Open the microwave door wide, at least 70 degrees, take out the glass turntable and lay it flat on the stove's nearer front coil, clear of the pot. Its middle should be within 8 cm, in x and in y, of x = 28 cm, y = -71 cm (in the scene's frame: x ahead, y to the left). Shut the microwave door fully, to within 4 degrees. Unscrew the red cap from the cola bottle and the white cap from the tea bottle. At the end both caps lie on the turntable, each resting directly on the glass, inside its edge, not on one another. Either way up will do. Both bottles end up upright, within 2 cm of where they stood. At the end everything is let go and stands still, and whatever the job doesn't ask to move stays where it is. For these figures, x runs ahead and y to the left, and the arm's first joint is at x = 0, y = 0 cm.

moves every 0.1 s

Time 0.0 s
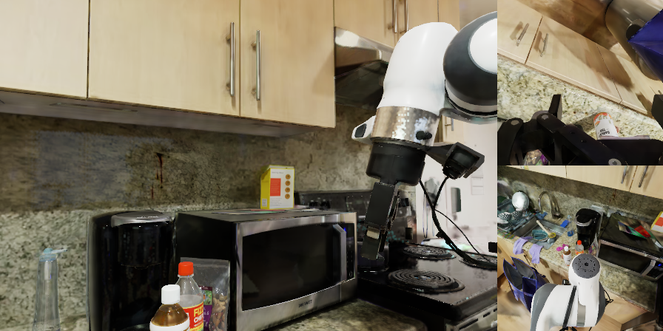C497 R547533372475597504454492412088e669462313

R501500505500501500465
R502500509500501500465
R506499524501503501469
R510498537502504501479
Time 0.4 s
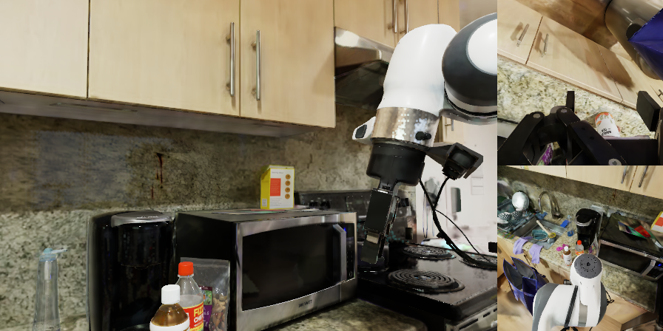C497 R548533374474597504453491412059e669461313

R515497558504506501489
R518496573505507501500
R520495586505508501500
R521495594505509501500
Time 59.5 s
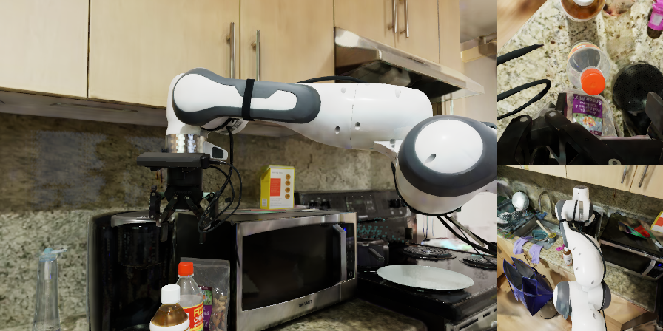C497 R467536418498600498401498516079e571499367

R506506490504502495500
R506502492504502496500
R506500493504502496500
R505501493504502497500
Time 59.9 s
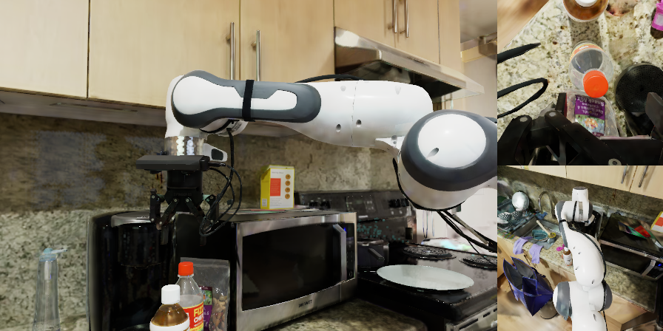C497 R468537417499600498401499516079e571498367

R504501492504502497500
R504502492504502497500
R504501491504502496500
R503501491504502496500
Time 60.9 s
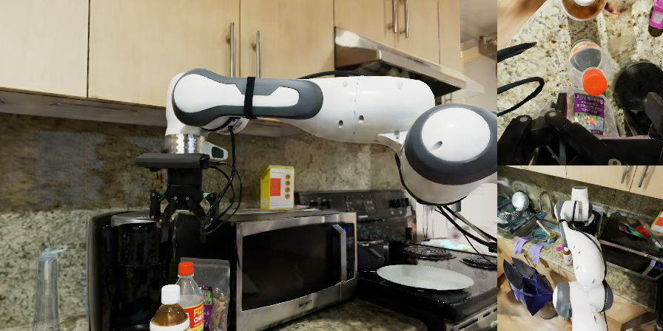C497 R468536417498600499401498517079e573495366

R504506492503501496500e503490495
R504508493502501496500
R504509493502501496500
R504508493502501496500
R504508493502501496500
R504508492502500496500
R504508492502500496500
R504508492502500496500
R504508492503500496500
R504508492503500496500
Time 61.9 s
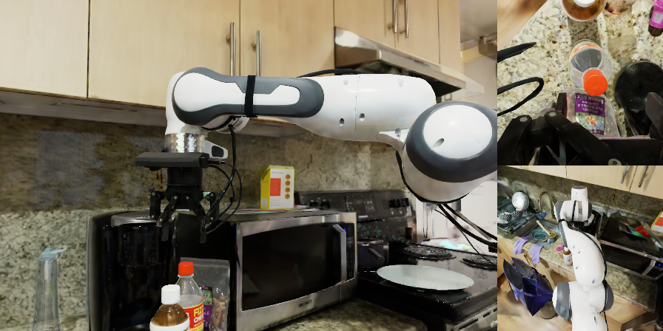C497 R468536417498600500402498517079e573495366

R504507493502500496500e502493496
R504507494502500496500e501496497
R503508495502501496500
R503508495502501496500
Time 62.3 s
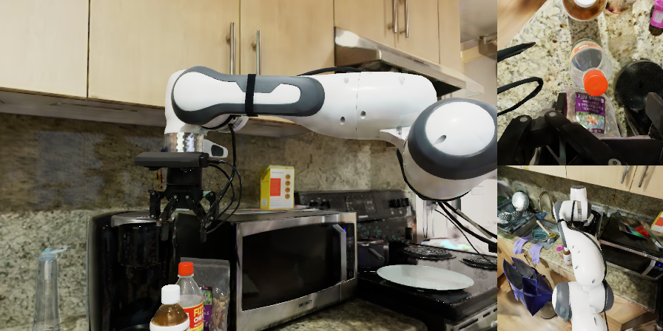C497 R468535417499600501402499517079e573494366

R503509495501500496500
R503509494501500497500
R503509494501500497500e500497497
R503509494501500497500
R503508495501500497500
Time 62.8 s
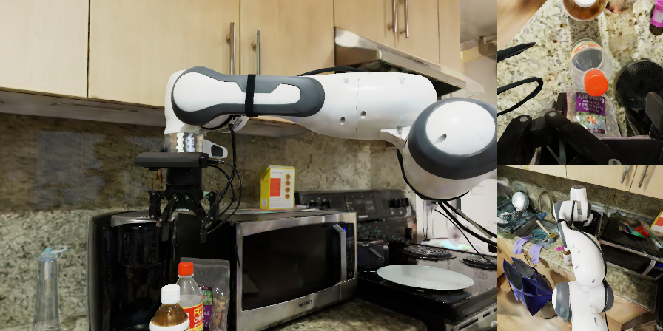C497 R468536417499600501402499518079e573494366

R503508495501500497500
R503508495501500497500
R503508495501500497500
R503508495501500497500
R503507495501500497500
R502504497
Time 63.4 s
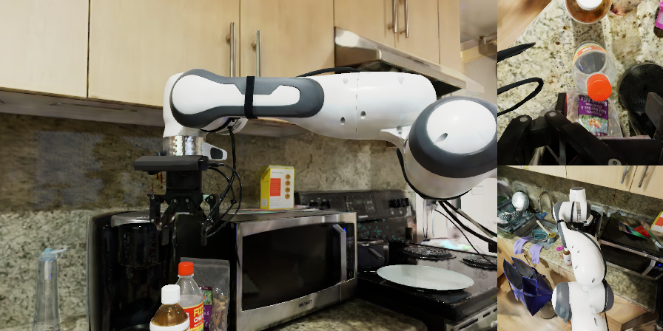C497 R469537416501600500402501517079e573493366

R501502499
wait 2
R500502501
R500503502
R501508504
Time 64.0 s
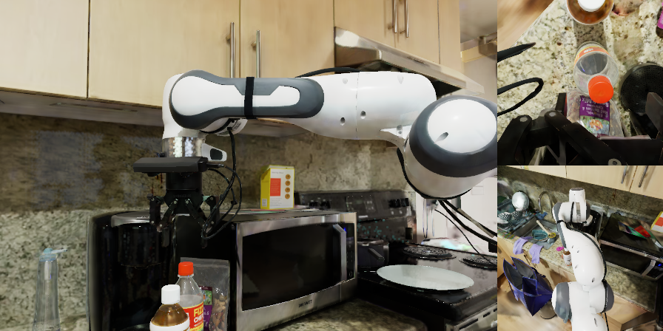C497 R469538415501600500402501517079e574493366

R501513506
R502519506501500500500
R503523505e513484503
R504523503
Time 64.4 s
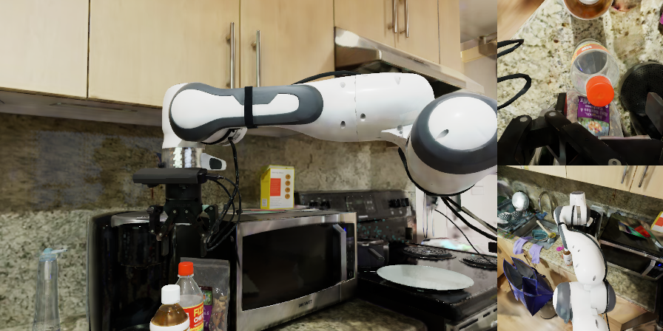C497 R468544417501600501401501517079e575492366

R504521500
R504515499
R503510498
R502504498
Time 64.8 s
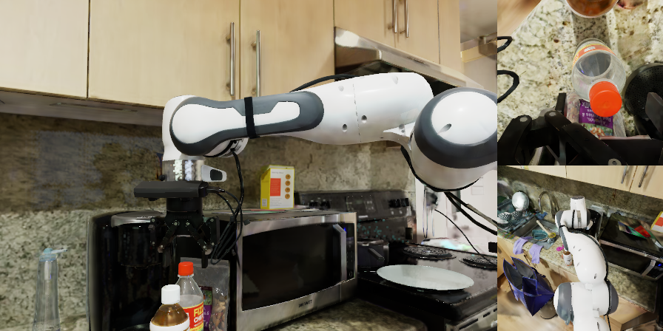C497 R469549417502600502401501517079e576490367

R501501498
hold
hold
hold
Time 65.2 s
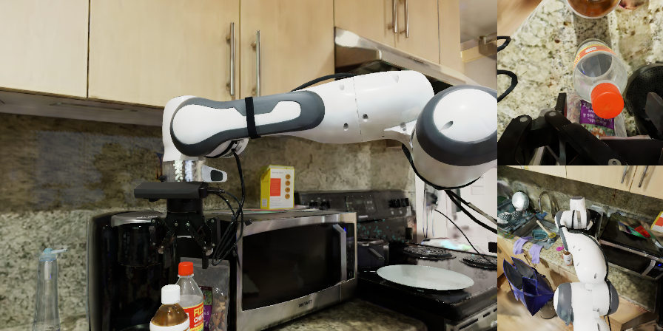C497 R469549417502600502401502517079e577489367

hold
hold
hold
hold
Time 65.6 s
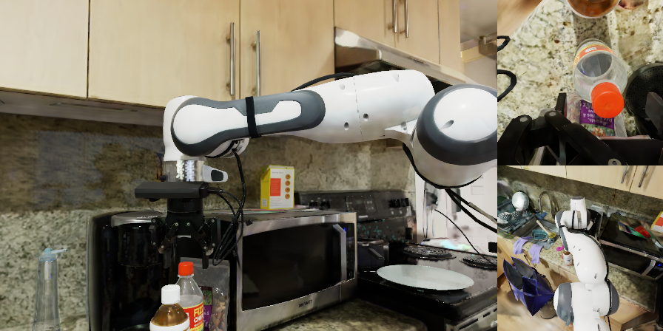C497 R469549417502600502402501517079e577489367

hold
hold
hold
hold
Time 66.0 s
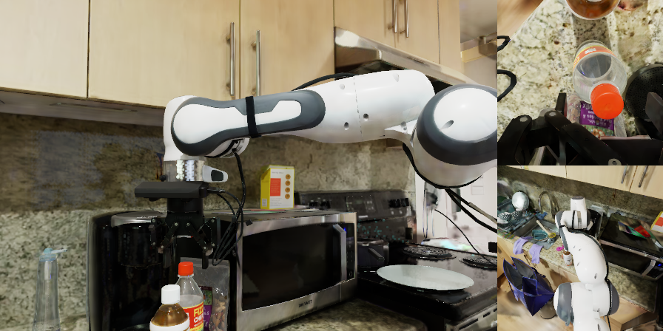C497 R469549417501600501402501517079e577489367

R500500500500500501460
R500500500500500501460
R501500500500500500460
R501500500500500500460
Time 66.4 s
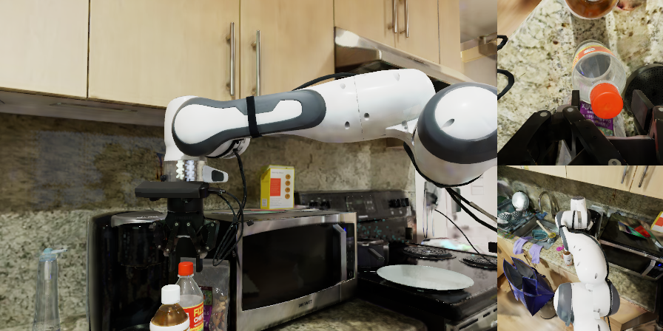C497 R469549417501600501402500518050e578488367

R501500500500500500460
R501500500500500500460
R501500500500500500466
R500500500500500500470
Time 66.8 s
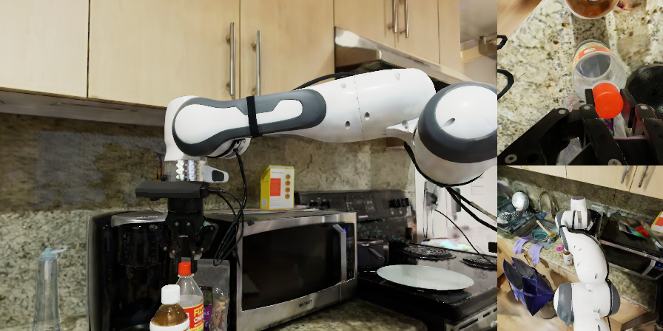C497 R469549417501600501402500518030e578488367

R500500500500500500470
R500500500500500500470
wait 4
R500502500500496500490
R500505501500492500490
R501505503500474500490
R501505504500457499490
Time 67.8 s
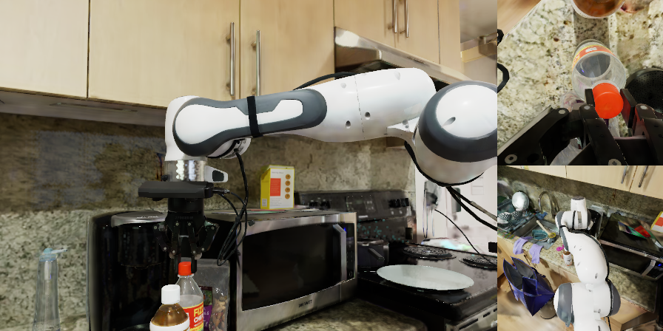C497 R469549417500600501400500505030e578488367

R501505504500442499490
R501505505501433500490
R500505505501428500490
R500505505502426500490
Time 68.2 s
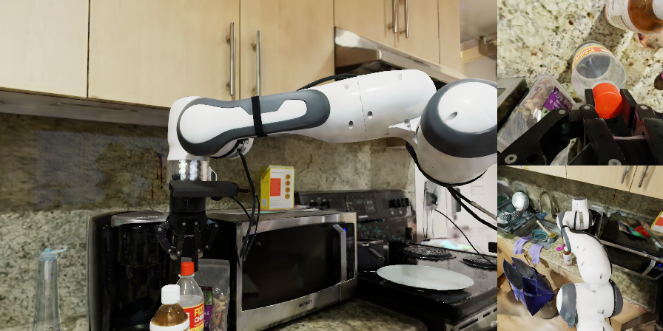C497 R470549417499600500418499443030e580487369

R499504505502427500490
R499503505502428500490
R498500506502433500490
R497497507502438500490
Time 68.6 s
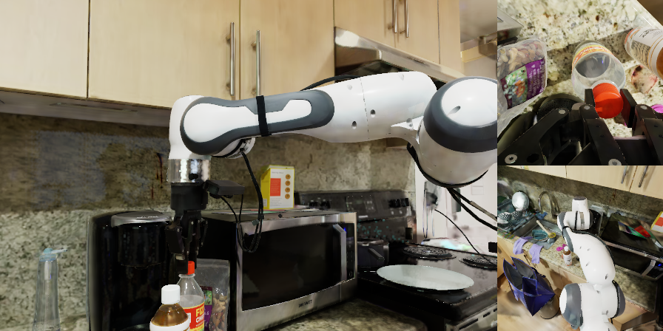C497 R470548417498600500475499403030e581487370

R497495507501446500490
R498492507501452499490
R498488507501460499490e489514500
R498485507500467499490
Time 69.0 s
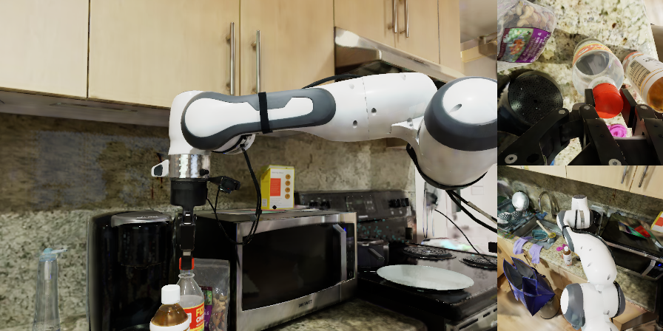C497 R469546416498600500518500402030e581487371

R497482506500475499490
R496481504500482499490
R496482503500488499490
R496484503500493499490
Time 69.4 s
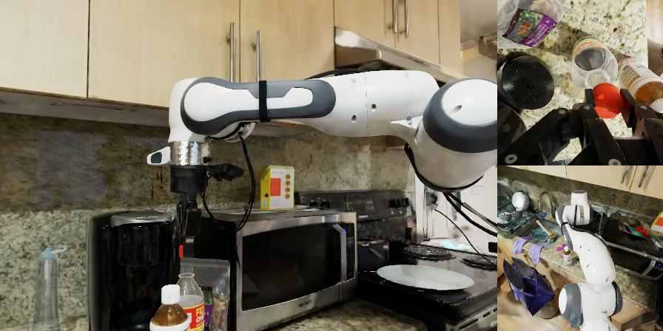C497 R469539416498600499538500408030e580488369

R497490505500496499490
R497496508
R498501509
R499504510
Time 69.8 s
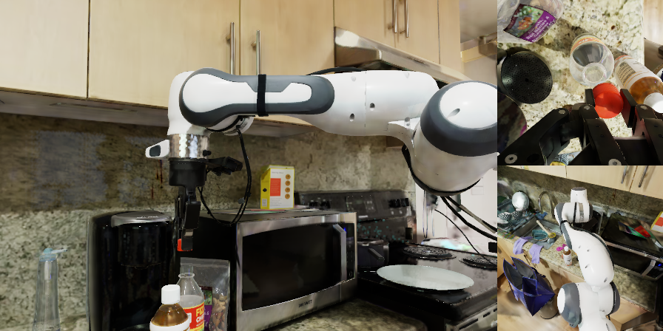C497 R469536415497600499540500408030e578489369

R499504509
R499503509
R500502508
R500502508
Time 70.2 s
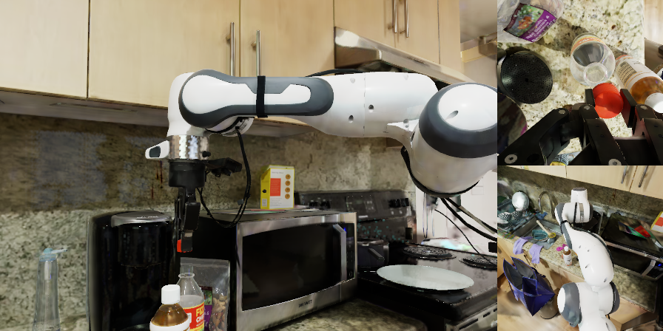C497 R469537415497600498540499408030e578490369

R500502508
R500502508
R500502508
R500502508
R500502508
R499500509
R498497509
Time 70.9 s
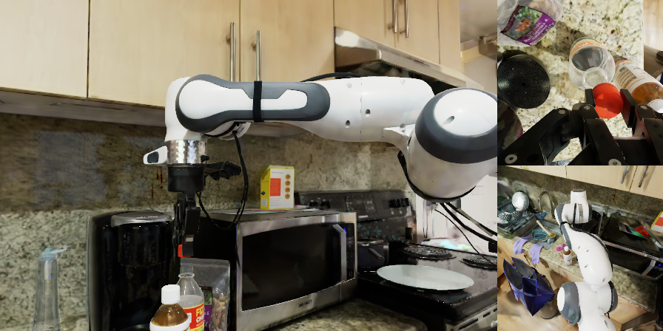C497 R469540415500600499542499409030e576492369

R498492508
R499490506
R499490504
R500491504
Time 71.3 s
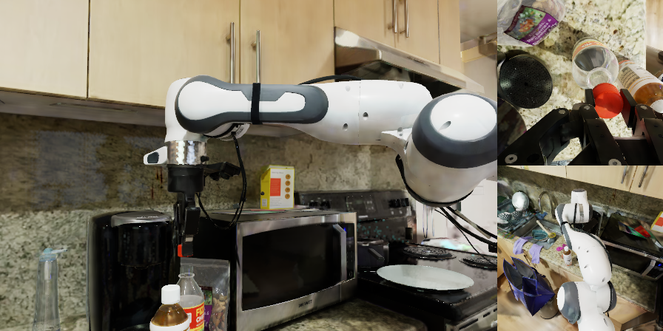C497 R469539416500600499542499409030e575494369

R500492503
R500492504
R500492504
R504490503
R508488503
R521481503
R533475502
R549469505501503502490
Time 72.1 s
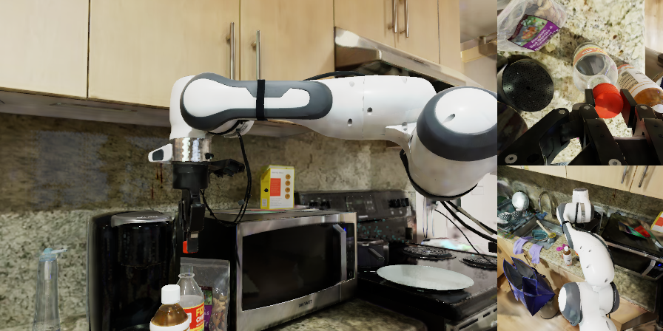C497 R472537418500600499541499409030e579489370

R562468506501506502490
R575475515501513501490
R583484522501518501490
R590493529501524500490
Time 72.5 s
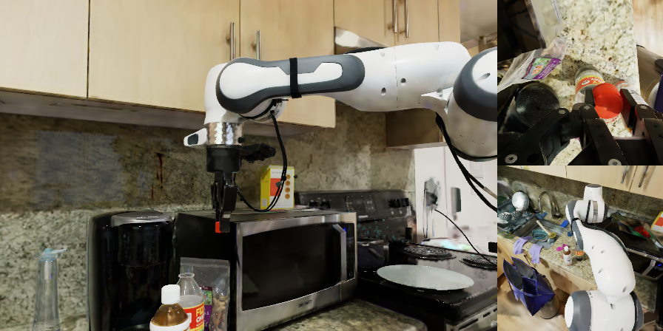C497 R490529426499600498532499405030e595475370

R593498532501528500490
R594500534502530500490
R594499535502531500490
R593498534502531501490
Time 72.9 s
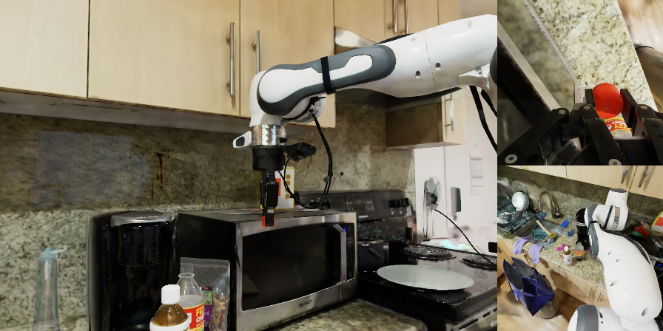C497 R516528440500600498507498400030e609465366

R591497534503532501490
R590497534503532502490
R588497534503532502490
R587497534502532502490
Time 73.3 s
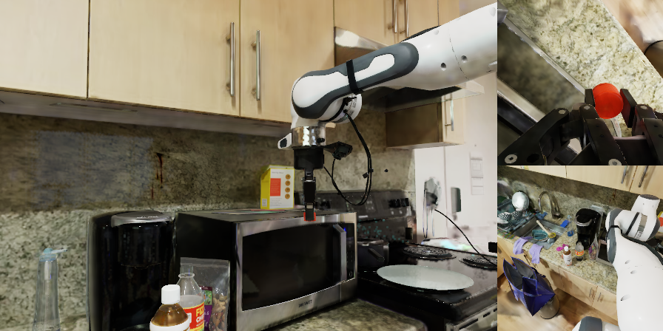C497 R543526454500600499479499402030e617460361

R585497535502532502490
R583497536502532502490
R581497536502531503490
R579498537502529503490
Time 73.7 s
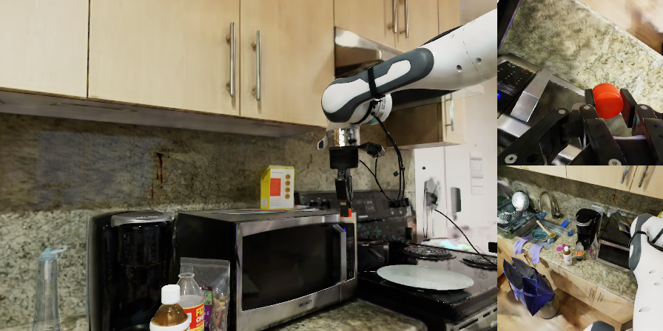C497 R569526468502600499453500412030e623459361

R578499539502526503490
R576500542502522503490
R573501547502519504490
R571505552502514504490
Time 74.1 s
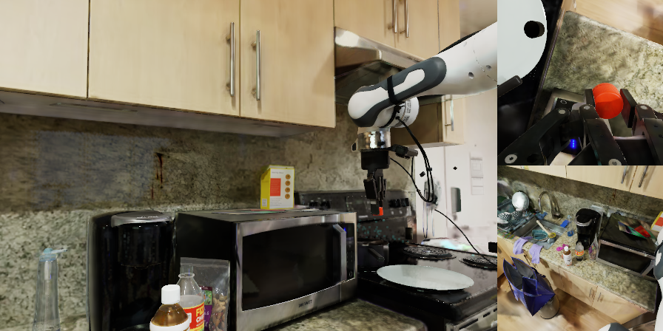C497 R595526480502600500437501422030e627461365

R571507556502510504490e512519536
R571511559502506503490e512525543
R570513560501504503490
R562524560501503504490
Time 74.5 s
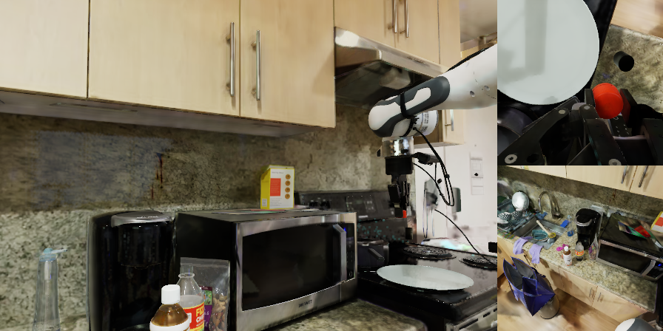C497 R618530496502600501433502426030e631467376

R558534558500502504490
R551550554500502504490
R546561551500502504490
R538568547501502504490
